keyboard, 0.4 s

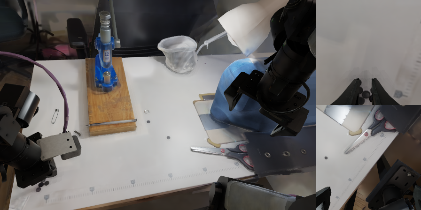R 248 335 287, 9 99 10, 77 -1 -64, 89. L -183 530 235, 24 96 14, 50 0 -87, 13. Camera 563, 10 74 66, 99 -14 0

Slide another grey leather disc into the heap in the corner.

L> d39 r9 w18 x4
